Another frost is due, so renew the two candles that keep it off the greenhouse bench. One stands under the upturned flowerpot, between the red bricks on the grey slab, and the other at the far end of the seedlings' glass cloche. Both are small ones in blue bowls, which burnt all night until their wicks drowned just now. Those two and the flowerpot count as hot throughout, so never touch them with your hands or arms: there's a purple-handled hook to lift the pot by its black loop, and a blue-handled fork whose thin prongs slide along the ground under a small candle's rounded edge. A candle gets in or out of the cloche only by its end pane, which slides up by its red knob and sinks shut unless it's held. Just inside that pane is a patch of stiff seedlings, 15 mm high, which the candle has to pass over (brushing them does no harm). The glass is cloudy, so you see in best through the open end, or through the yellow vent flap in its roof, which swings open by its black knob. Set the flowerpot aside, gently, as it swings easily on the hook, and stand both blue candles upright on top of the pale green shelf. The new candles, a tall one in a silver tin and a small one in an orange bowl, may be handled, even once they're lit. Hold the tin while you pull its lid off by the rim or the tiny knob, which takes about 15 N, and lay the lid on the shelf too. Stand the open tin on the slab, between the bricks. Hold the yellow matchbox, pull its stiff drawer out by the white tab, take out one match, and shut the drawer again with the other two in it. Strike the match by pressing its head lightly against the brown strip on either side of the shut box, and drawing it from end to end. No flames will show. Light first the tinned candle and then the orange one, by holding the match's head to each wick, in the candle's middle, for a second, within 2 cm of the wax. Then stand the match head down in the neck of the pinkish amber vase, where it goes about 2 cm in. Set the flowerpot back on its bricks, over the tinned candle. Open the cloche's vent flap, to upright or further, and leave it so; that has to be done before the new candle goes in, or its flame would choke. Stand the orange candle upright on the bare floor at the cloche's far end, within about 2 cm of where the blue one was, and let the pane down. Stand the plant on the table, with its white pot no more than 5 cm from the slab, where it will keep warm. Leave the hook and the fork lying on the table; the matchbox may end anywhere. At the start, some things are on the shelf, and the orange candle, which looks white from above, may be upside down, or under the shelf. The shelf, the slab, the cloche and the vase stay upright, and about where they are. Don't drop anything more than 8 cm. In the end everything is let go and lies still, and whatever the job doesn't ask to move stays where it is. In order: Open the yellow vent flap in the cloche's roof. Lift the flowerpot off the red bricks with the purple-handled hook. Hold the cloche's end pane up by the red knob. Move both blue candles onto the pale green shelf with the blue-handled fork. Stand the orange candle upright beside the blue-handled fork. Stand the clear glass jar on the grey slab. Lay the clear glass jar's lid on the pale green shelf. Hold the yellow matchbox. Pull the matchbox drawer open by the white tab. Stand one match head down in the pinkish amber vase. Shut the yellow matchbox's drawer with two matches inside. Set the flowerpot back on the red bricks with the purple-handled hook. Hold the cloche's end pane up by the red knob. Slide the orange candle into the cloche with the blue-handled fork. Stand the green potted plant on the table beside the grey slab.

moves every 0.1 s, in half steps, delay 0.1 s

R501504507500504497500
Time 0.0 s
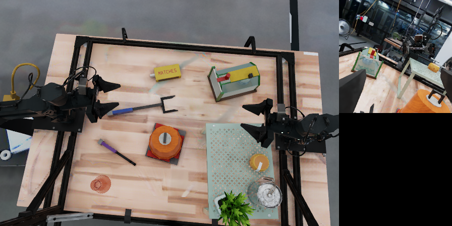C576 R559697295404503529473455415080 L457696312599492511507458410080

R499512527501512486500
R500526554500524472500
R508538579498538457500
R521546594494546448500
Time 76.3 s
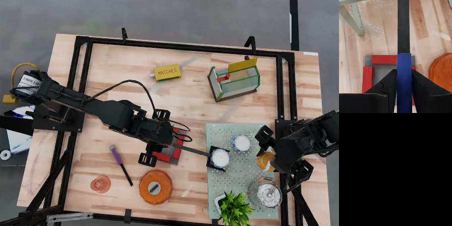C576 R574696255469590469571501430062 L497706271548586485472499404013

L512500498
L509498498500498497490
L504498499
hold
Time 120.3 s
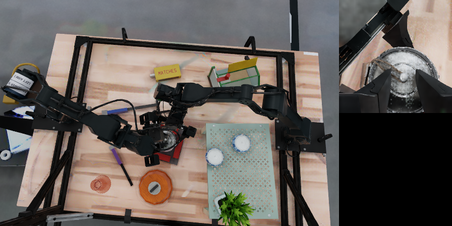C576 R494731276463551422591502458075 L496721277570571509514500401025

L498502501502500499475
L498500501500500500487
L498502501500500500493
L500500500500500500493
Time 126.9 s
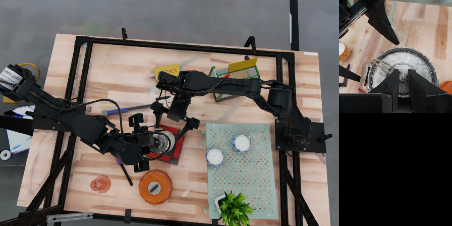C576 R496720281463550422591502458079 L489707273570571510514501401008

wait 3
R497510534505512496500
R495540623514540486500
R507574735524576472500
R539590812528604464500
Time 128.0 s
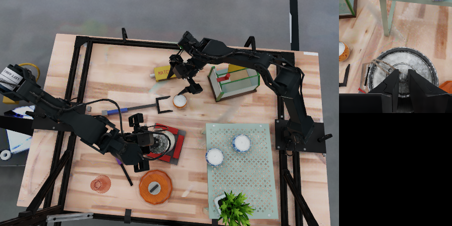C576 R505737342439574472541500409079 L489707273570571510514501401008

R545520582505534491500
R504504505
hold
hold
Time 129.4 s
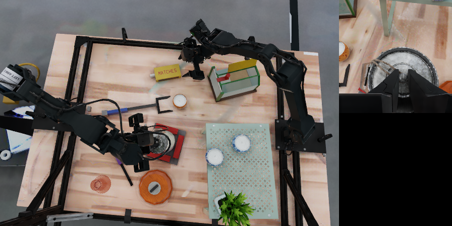C576 R511744359440579490518502402079 L489707273570571510514501401008

R493510498
R492510499
R492510499
R494508499
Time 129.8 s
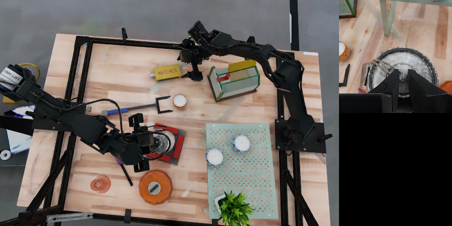C576 R510746359440579490518502402079 L489707273570571510514501401008

R493506498
R496508498
R494506499
R496508501
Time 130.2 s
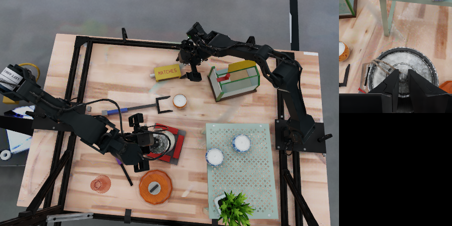C576 R509747359440579490518502402079 L489707273570571510514501401008

R494506499
R494506499
R494508499
R494508499
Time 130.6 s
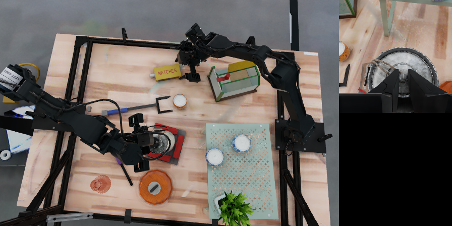C576 R508749359440579490518502402079 L489707273570571510514501401008

R493508501
R494506499
R497504500
hold
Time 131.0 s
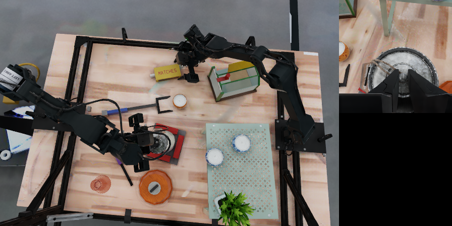C576 R507750359440579490518502402079 L489707273570571510514501401008

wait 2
L523500502500508500493
L548500507500516500493
L564494512502522499493
L570490512500524497493
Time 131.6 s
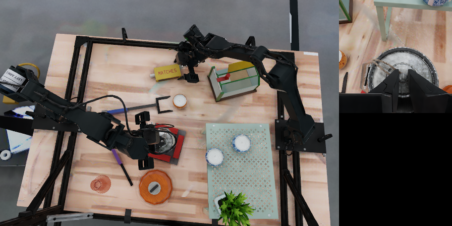C576 R507750359440579490518502402079 L496707274570571504505500400008

L568488514500522497493
L568486514502524499493
L569484511502526499493
L567482512502524499493
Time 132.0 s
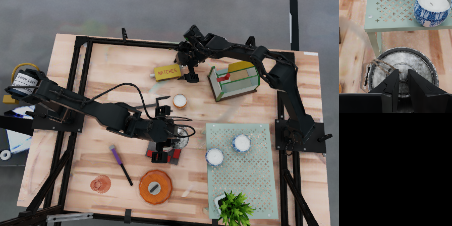C576 R507750359440579490518502402079 L508705277571570494491500400008

L567482512500524497493
L569482511500524497493
L566486511502524499493
L568490507502524499493
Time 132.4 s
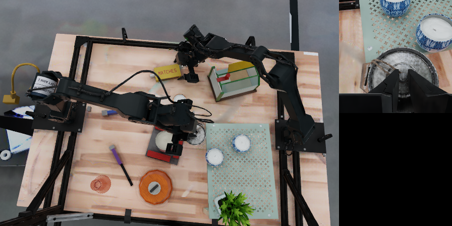C576 R507750359440579490518502402079 L522702279570570482475500403008

L572494506502524499493
L558496504502520499493
L551506502502518499493
L549514496502518499493
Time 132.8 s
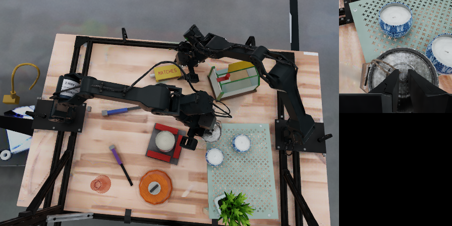C576 R507750359440579490518502402079 L535702281566569472461501408008

L546516496500516500493
L527510498500510500493
L514514499
L506522498
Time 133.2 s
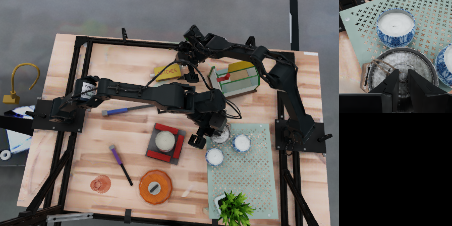C576 R507750359440579490518502402079 L542705280564569466452501412008

L504524499500502500493
L504518499
L504514499
L504508499
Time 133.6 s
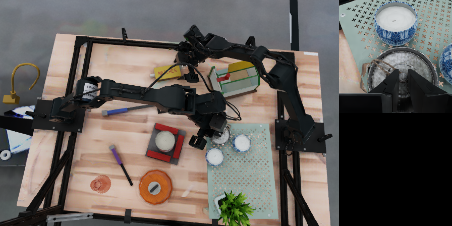C576 R507750359440579490518502402079 L543709280563569466452501413008

L502510499
L502508499
L500512500
L500510500
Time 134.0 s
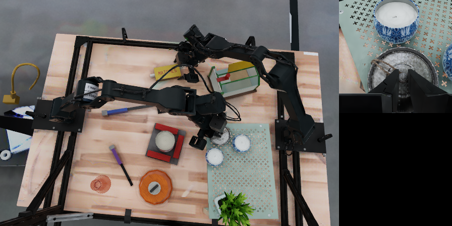C576 R507750359440579490518502402079 L543711280563569466452501413008

L500508500
hold
hold
hold
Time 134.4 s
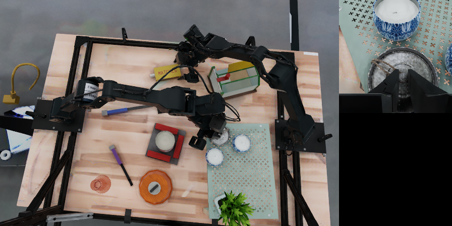C576 R507750359440579490518502402079 L543712280563569466452501413008

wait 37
R500500500500500503466 L500498497500502500517
R501500502498500501466 L500500500500502500517
R500500500500500500478 L500498500500500500513
R497496500501500502489
